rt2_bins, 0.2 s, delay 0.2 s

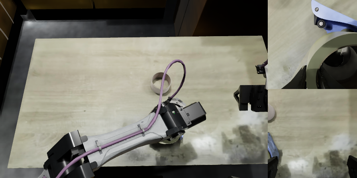R 273 -351 263, 47 2 -88, 1 -100 -2, 89. L 240 -91 103, 33 4 -94, -57 -79 -24, 14. Camera 57 -1 818, 40 -1 -92, -2 -100 0

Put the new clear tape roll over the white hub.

0 128 128 128 128 128 128 0 130 132 124 118 135 128 255
